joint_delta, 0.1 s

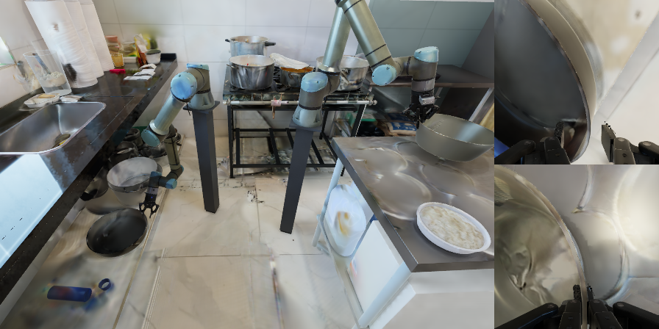R joints -23 -87 134 -154 -82 -114, -24 -791 937, 2 -31 -95, -3 95 -31, 6. L joints 183 52 38 -184 -51 -128, -323 657 102, -63 1 -78, 53 -73 -44, 45. Camera -1167 -343 1421, 76 24 -60, 31 -95 2

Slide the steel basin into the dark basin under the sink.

R500499500499500500494 L513498509491496497501
